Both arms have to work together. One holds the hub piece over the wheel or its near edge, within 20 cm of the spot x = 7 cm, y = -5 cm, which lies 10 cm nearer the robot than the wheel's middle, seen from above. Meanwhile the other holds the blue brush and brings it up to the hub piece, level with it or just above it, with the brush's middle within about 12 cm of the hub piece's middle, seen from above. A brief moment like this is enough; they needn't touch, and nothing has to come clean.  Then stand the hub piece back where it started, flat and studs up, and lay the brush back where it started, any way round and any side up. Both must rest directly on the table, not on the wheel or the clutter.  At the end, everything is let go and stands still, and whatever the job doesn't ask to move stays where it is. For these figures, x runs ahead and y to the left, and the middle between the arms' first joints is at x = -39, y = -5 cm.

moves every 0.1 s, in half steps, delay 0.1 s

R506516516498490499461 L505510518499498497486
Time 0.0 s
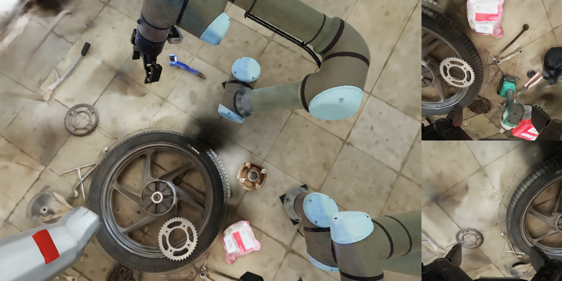C579 R445672338458589480545501411088 L523670175456588481541501409087

R510530531498482499461 L509522533500496496486
R521562560499460497461 L522546572502488490486
R516548547501466498477 L517536554503490493500
R523566566500450500493 L522546576505486489500
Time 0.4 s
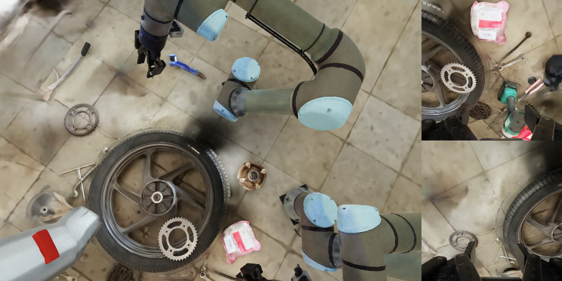C579 R447680346464589472561500421048 L526676185461590479546500411073

R525574569500440500500 L525556584509480486500
R532600594500418500500 L534580622512474479500
R531596585501414498500 L537584621514470480500
R528592581501414498500 L537584621515470478500
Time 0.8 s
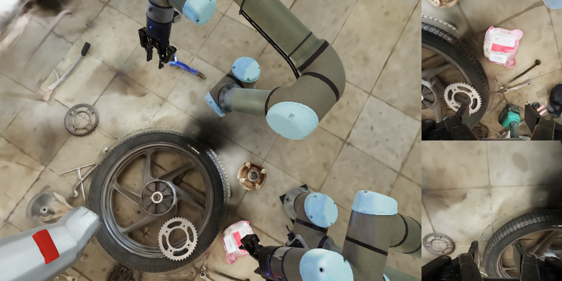C579 R451692358476589462585500448048 L530686200471594480556500417073

R527588576501416498500 L537586621518466480500
R527586576502416501500 L536588618519466478500
R526588572502416501500 L536592618521466479500
R526590573502414501500 L537594616521466479500
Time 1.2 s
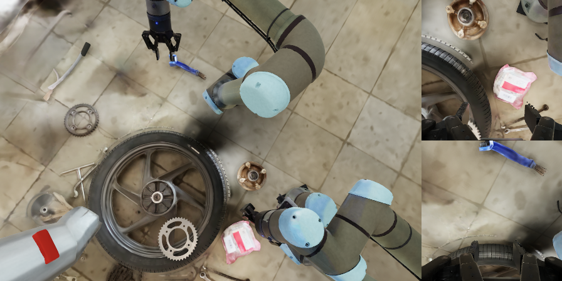C579 R456708372499590456600500498048 L537701221487598487572500430073

R525596571503414499500 L535596615523466484500
R523598570502414501500 L535600611523468484500
R522608567502416501500 L534606604522470486500
R522614567500416500500 L533610599521472488500
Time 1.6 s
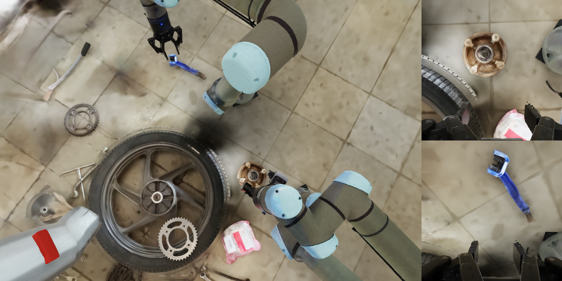C579 R461726385522590463587500550048 L543719242499600499584500446073

R520628562500420500500 L531616585518476491500
R516634556500422500500 L527618574517478492500
R510612535500448500500 L520596547511486494500
R505582518500470500500 L513572528506492496500
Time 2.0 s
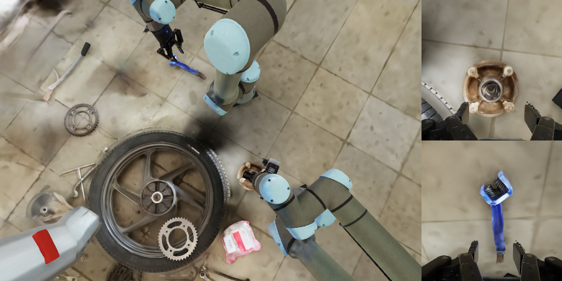C579 R464751397537590480548500588048 L549742258505599512592500461073

R502540505500492500500 L507534510
R500518500 L503516503
hold
hold
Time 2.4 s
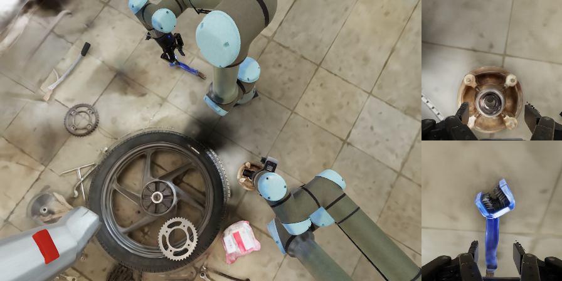C579 R464756397538590481545500589048 L550746259506599513592500462073

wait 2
R503520495 L494522504
R505542489 L490544508
R510556489500498500500 L490560508
R509556491 L495560506
R509540495 L498544504
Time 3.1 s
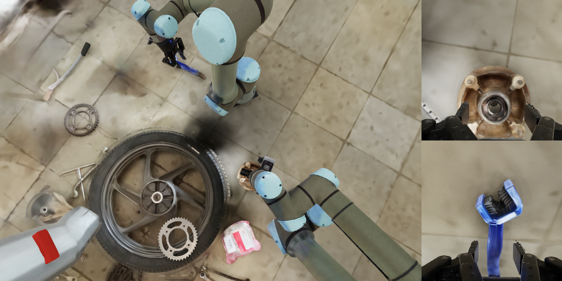C579 R465763396538590481545500589048 L548754260506599513592500462073

R505528498 L501530503
R503508499499500502460 L501510503500500500460
R500502500500500500460 L499504502500500500460
R500498500500500500460 L499498502500500500460
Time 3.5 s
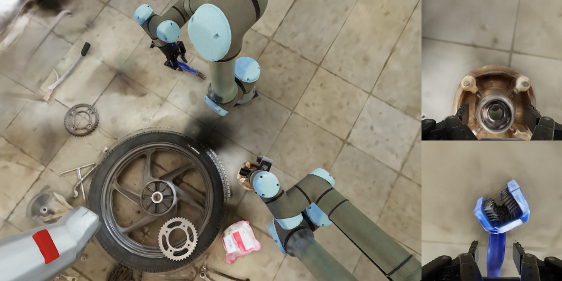C579 R466767395538591481544500590040 L548759260506599513592500462066

R499498502500500500469 L499498502500500500460
R499500502500500500477 L500498500500500500460
R499500502500500500477 L500498500500500500460
R500500500500500500477 L500498500500500500460
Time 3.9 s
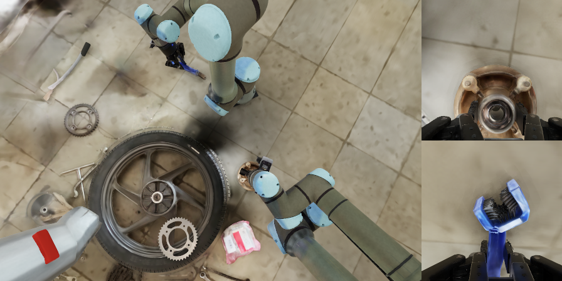C579 R466767395538590481544500590023 L548759260506599513592499462051

hold
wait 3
R500480500 L500484500
R501462498 L500468500
R500416491 L497426501502498501490
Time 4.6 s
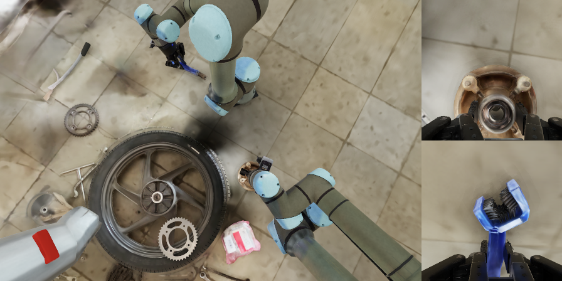C579 R466764395538590481544500590023 L548756260506599513592499462051

R500388480 L497398501500494500490
R499370453 L477374507502484501490
R501376432 L461378508500474500490
R502398400 L424402518500464500490
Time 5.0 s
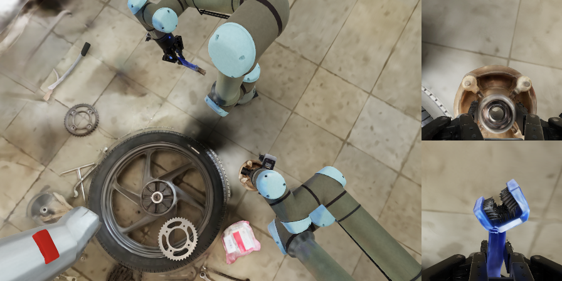C579 R467744388538590481544500590023 L545736261504599514595500469051

R503416384502502501490 L401428525498460499490
R504450363 L376466531498458499490
R504466358 L368482534499456502490
R504484352500502500490 L366498533500456500490
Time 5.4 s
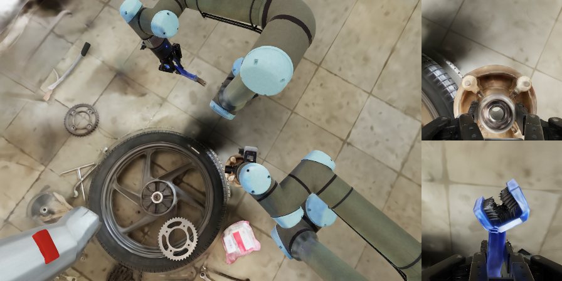C579 R467732368538591481545500589023 L528727265502599514600499491051

R506488353 L366498533502454501490
R509490352 L366498533502456501490
R512486354500502500490 L365498535500458500490
R514480355 L366498533500462500490
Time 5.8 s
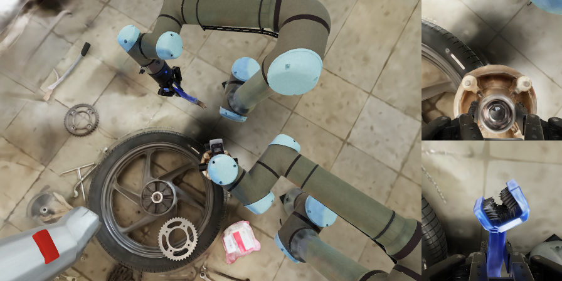C579 R469730342538591481546500589023 L504726271498599514598499519051

R513476356 L366500533500464500490
R518472361 L391500527499472502490
R520468366500502500490 L413500521499480502490
R518472398 L454500509500490500490
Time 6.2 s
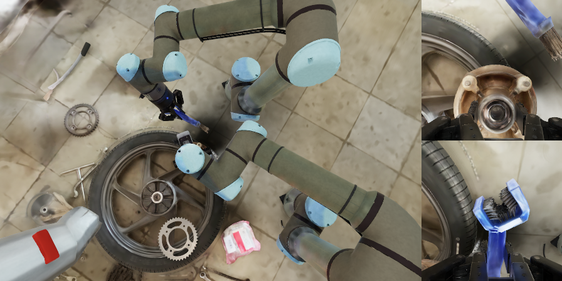C579 R472726316537591480547500588023 L482726277495599513592500539051

R512478426 L475500506
R506490468 L495502502
R500496485
hold
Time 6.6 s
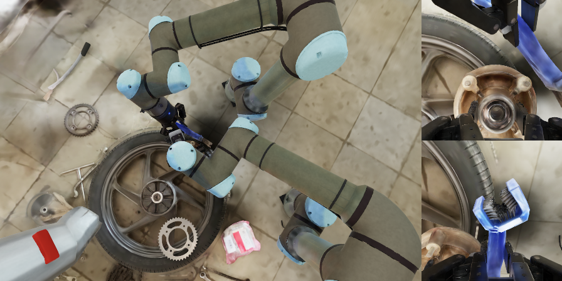C579 R474722304537591480547500588023 L478726278495599513591500542051

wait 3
R494506517 L513500495500504500490
R490512535 L528500493500506500490
R483524580 L565500484499514502490
R480530610 L589500479500520500490
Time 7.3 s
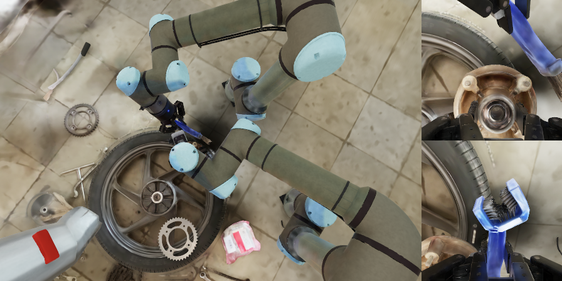C579 R473724308537591480547500588023 L481726277495599513592499539051

R478530638 L612500472502530501490
R481528641 L616498472502536501490
R486522645500498500490 L624500469500540500490
R490518645 L624500469500542500490
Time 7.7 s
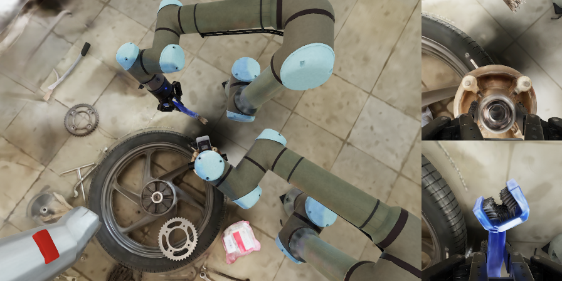C579 R469729332537591480547500588023 L500726272497599514598500522051

R494512647 L625502468500544500490
R495510645500498500490 L624502469500544500490
R496514646 L623512468500544500490
R496520646 L622522470500542500490
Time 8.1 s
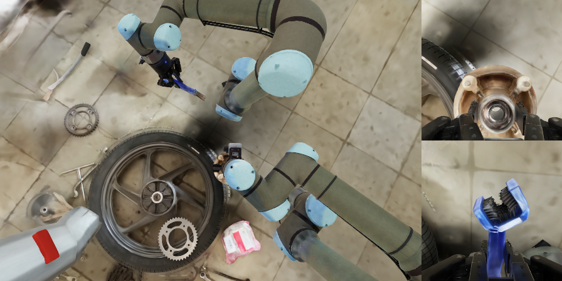C579 R467731358537591481546500589023 L523727267501599514600500495051

R496540642500498500490 L610548472500540500490
R495556634 L602566474500538500490
R499588612 L575594480500532500490
R498606594 L557606487502528501490
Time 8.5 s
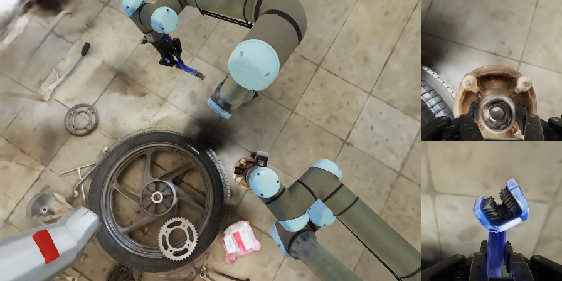C579 R466741386537591481545500589023 L544738261505599513595500468051

R502620563498498499490 L529602494500516500490
R500620542 L517588497500508500490
R502594519 L504560500
R500568509 L503544499
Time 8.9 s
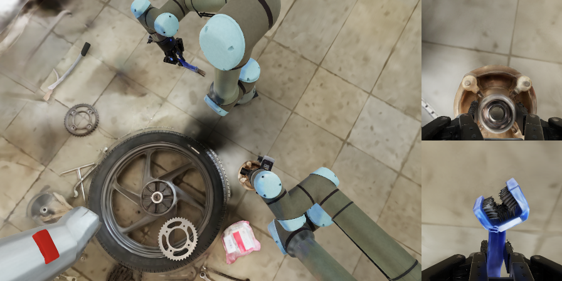C579 R466759394538591481544500590023 L548753260506599513592500462051

R501534503 L500524500
R503524499 L500518500
R503510499 L498508499
R503506499
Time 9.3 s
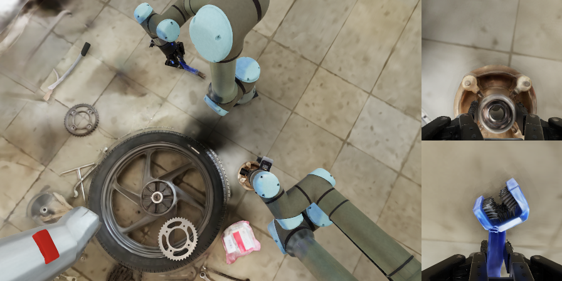C579 R466766395538591481544500590023 L548758260506599513592500462051

hold
hold
hold
R500502500500500500525 L500500500500500500523
R500502500500500500525 L500502500500500500523
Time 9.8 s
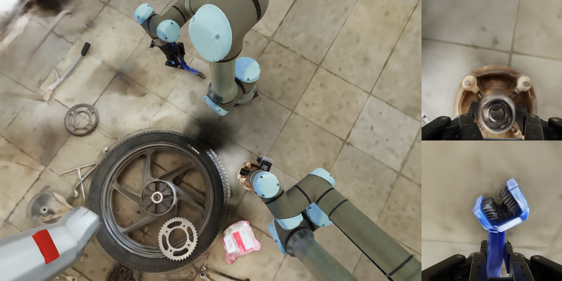C579 R466767395538591481544500590023 L548758260506599513592500462051

R497484501500500500525 L500484500500500500523
R494466504500500500517 L499468497500500500519
R485428509 L499426493500500500507
R480402510 L498400490
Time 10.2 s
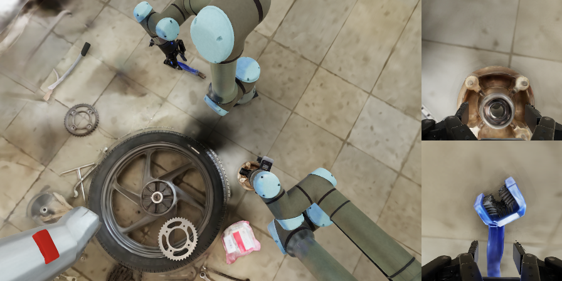C579 R465762396538590481544501590048 L548753260506599513592500462074

R475384511502500501540 L497378492500500500514
R475384511502500501540 L500382491498500499514
R481410509500500500539 L501410494498500499514
R486434507500500500527 L501436494
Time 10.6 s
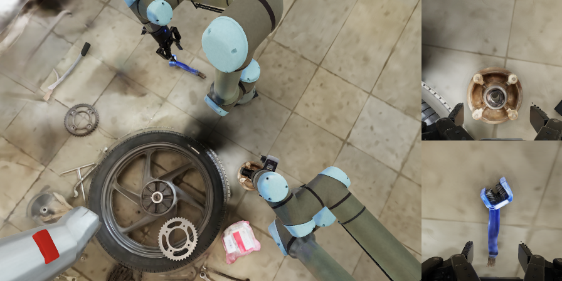C579 R461742398538591481544500590074 L547732259505599513592500462087

R493470501500500500514 L500472496
R496486500 L500488496
hold
hold
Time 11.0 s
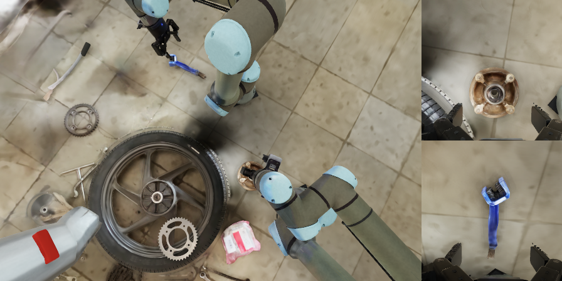C579 R461738398538591481544500590088 L547728259505599513592500462087

hold
hold
hold
hold
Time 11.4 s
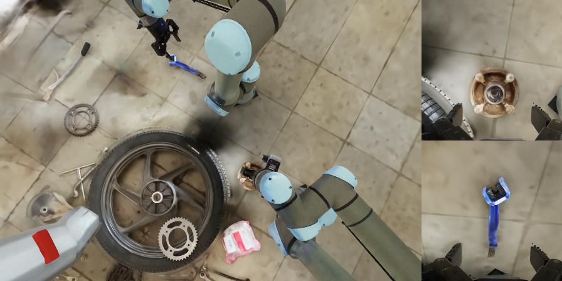C579 R461738398538591481544500590088 L547728259506599513592500462087

hold
hold
hold
hold
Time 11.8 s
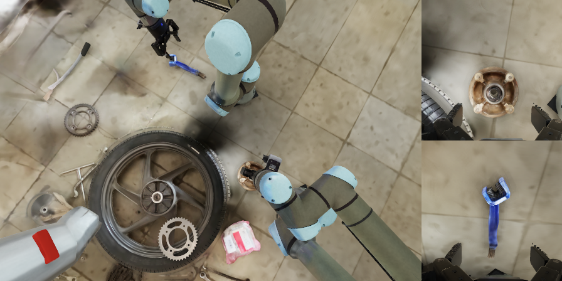C579 R461738398538591481544500590088 L547728258506599513592500462087

hold
hold
hold
hold
